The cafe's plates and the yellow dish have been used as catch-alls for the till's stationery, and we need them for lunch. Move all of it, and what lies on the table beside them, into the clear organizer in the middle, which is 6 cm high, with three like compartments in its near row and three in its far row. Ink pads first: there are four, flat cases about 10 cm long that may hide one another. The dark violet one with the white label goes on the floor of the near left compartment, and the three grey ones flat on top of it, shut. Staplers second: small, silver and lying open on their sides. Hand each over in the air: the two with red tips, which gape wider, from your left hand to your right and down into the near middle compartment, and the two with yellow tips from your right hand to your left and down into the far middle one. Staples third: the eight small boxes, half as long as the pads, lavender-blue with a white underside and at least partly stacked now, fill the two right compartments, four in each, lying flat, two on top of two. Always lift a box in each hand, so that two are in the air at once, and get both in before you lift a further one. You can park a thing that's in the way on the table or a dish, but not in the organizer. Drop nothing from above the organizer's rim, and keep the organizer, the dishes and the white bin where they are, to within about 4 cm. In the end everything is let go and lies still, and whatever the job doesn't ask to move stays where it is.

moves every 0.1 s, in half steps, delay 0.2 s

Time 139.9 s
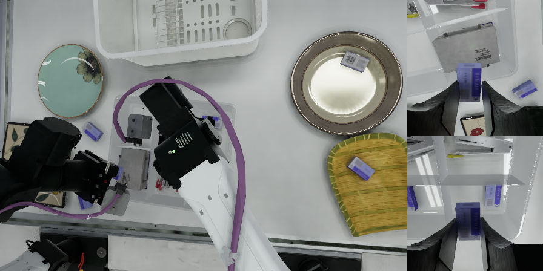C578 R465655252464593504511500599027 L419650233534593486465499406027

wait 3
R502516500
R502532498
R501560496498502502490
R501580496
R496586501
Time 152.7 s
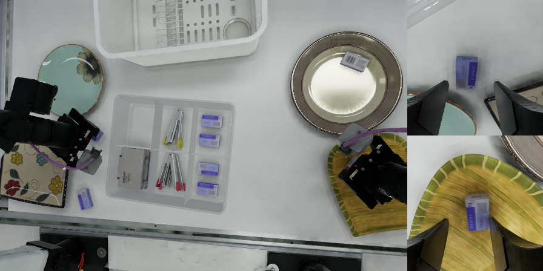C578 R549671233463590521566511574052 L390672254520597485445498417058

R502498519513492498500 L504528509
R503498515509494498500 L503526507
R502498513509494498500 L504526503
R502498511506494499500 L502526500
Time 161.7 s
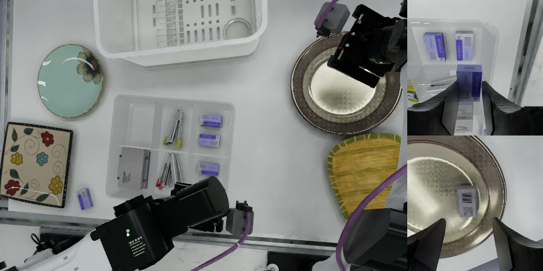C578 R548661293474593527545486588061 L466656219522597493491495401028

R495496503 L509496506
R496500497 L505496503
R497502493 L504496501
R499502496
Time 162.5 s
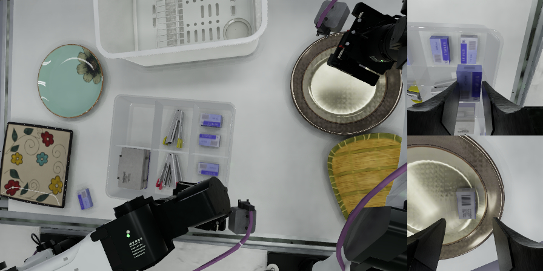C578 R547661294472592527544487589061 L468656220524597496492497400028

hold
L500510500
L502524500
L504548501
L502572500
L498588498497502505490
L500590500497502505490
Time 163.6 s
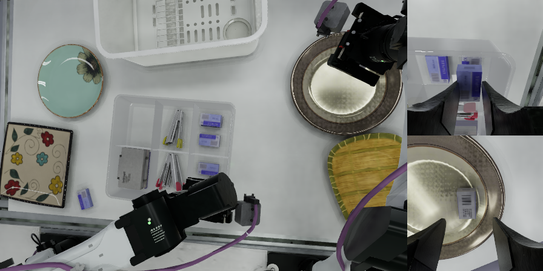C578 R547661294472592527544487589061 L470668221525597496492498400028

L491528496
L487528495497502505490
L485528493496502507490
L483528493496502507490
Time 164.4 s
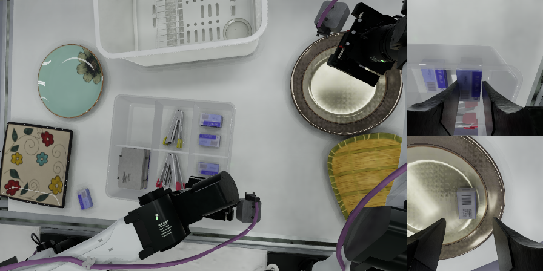C578 R547661294472592527544487589061 L470672220524597496492498400033

hold
hold
L500480498
L500462498
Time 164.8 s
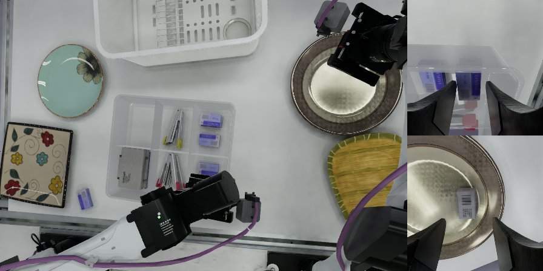C578 R547661294472592527544487589061 L469673220523597495491497400038

L498420498
L500380500
L464360497503476496500
L420360492503452496500
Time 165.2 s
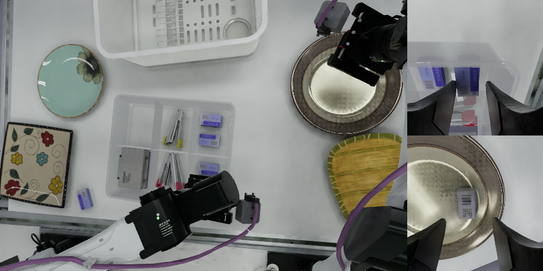C578 R547661294472592527544487589061 L469669220522597494491496400038

L367384484504426499505
L340402486506406499505
L327432496508392500508
L327454500508382500505
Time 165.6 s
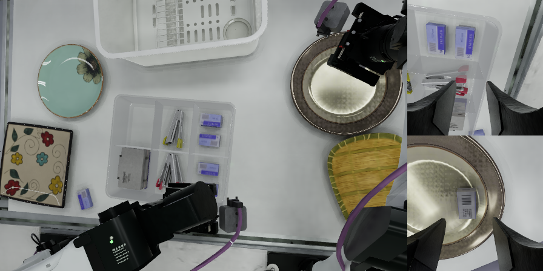C578 R547661294472592527544487589061 L461653218526597499507497400041

L324480502509376498507
L323494499511370498500
L321512499513368498507
L322522501513366496505
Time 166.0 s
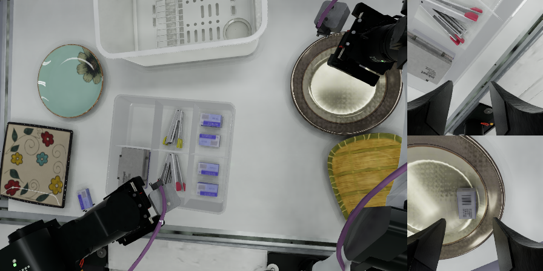C578 R547661294472592527544487589061 L435647216523596514555499417049

L325542500513366498507
L325556500512368500500
L347560498512384502505
L366560498512398502500
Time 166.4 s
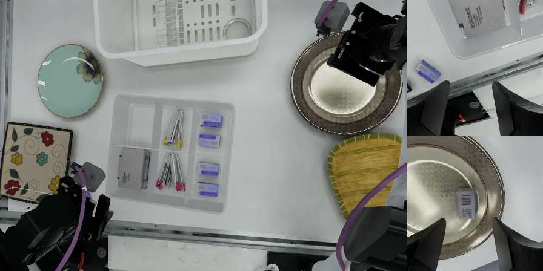C578 R547661294472592527544487589061 L405653214510595529596499472057

L398548502510420502500
L419540506510436502500
L444524513512454502500
L460516515512466502500
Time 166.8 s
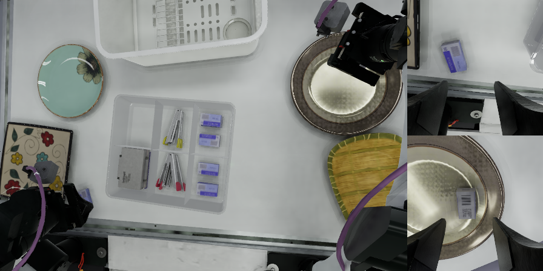C578 R547661294472592527544487589061 L387663211496595531599499516060

L475506515511478504500
L483500515509486504500
L485498513509490506500
L485498511509490506500
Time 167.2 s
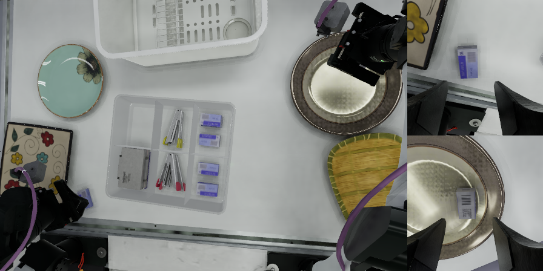C578 R547661294472592527544487589061 L383665212493595532596498526060

L486498509507490505500
L486498509507490505500
L488496510507492505500
L491498506505494503500
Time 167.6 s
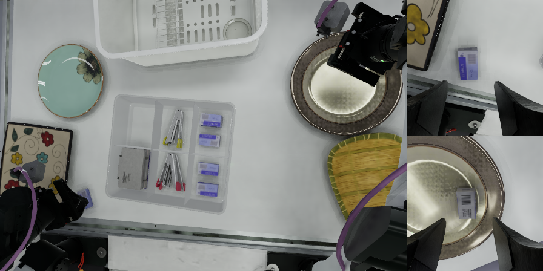C578 R547661294472592527544487589061 L383665212492594533596499528060

L495498505
L498500502
hold
hold
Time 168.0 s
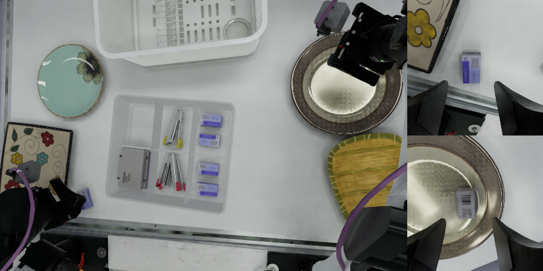C578 R547661294472592527544487589061 L382665213489593535595499530060

hold
R500516500 L500514498
R500530500 L501528496
R500552500500498498490 L501548496
R501572496498498498490 L503556496
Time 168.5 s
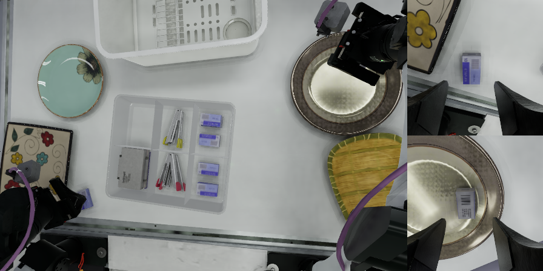C578 R547661294472592528544486589061 L381666213489593535595500531060

R502568500499498496489 L504548503
R501558504 L507536507
R501538506 L508516512505502497500
R499524504 L508506512
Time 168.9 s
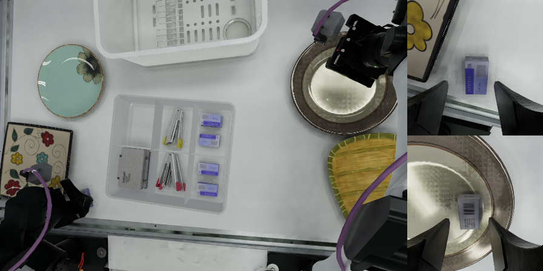C578 R547669293473592527543487589049 L381675211488594533595501531060

R498514500 L506500509
R496514497 L505500505
R495514495
R495514493
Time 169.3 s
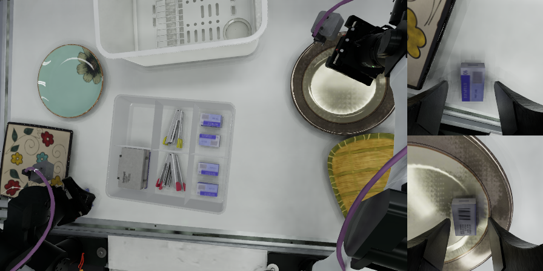C578 R548671295474592529543484589048 L381676213489593536595499531060

R495514493498498502469 L502502498498500500460
R497512493498498502469 L502500498500500500460
R496506497498500500477 L502500498500500500468
R496504499500500500490 L502500498500500498490
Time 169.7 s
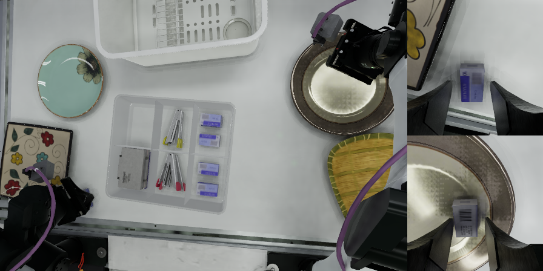C578 R548672294474592528543485589034 L381676213489593535595499531039

R498504498500500500490 L500500500500500500491
R500504498500500500490 L500500500500500500491
R500486498 L500486498
R500466498 L502470498
R491426494 L502438500
R482384490498498502490 L502408500500502500490
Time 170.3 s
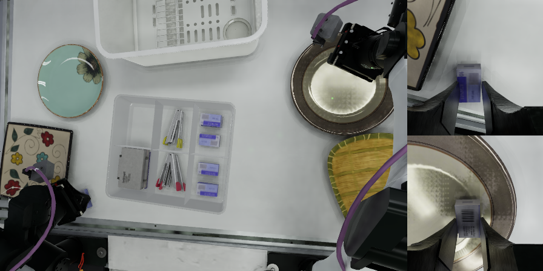C578 R548673294474592528543485589028 L381676213489593535595499531028

R440364472498494502490 L527384509500520498490
R396360449498488502490 L548380505500536500490
R352386415493484503490 L585400505495564503490
R330398403493482505490 L611420508493582507490
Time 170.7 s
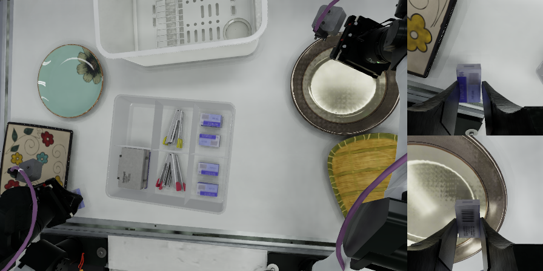C578 R544662293473593526540486590028 L385661216493592540597496526028

R332418401493486505490 L622448512490590508490
R342436405495488503490 L623462516493590505490
R347456406493490503490 L610474520498578500490
R347466408493492503490 L603476525503570495490
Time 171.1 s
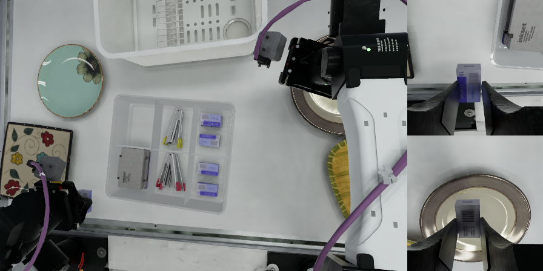C578 R517652279469593517527492596028 L403652218504594534599501484028

R346472414497492504490 L585478523505556493490
R347480418499494506490 L571482520504544493490
R356486426501496506490 L548482516504530493490
R364488434503498507490 L532480513504520491490
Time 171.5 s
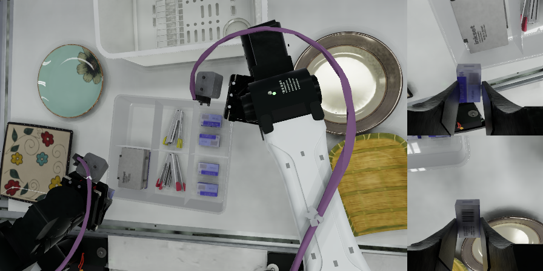C578 R495653266468594507517498598028 L413652220512594531591502460028

R389488451503500507490 L522480511506512491490
R408488461505502507490 L519480508505508493490
R431486476505504507490 L519480508505508493490
R447490481505504505490 L517480507504506493490
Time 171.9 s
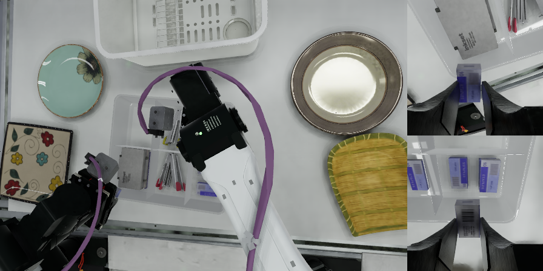C578 R472656253466594501509502600027 L416652220515594530588501453028

R465486491505506505490 L515482507504506493490
R480486498503506505490 L511486506503504495490
R491484502504506503490 L505492503
R495482505504506503490 L502496500
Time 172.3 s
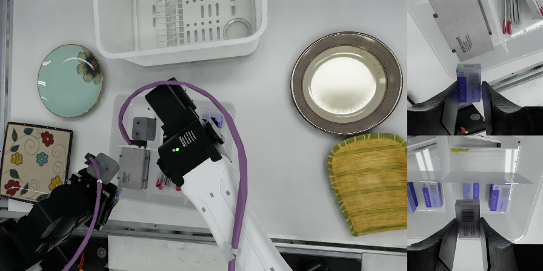C578 R466657250465594502509501600027 L418651221517594530587500450028

R495484503504504503490
R495482503504504503490
R495484503
R495484503
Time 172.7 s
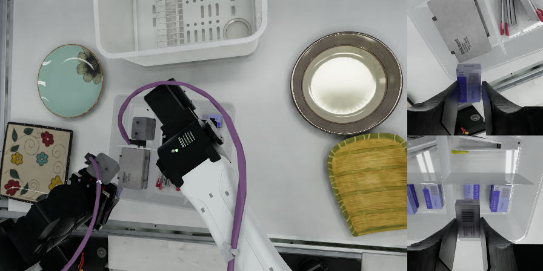C578 R466657250465594502510502599027 L418650221518593531586500450027

R495484503
R495484503
R495484503
R495484503
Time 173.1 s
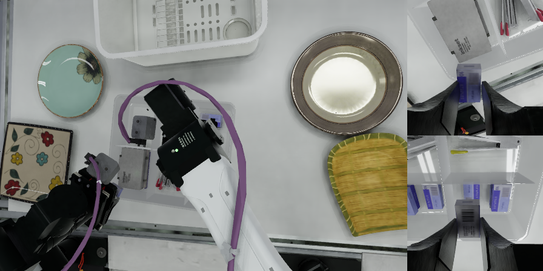C578 R466657250466594502512502599027 L418650221518593531586500450027

R495486503
R495490503
R498496502
hold
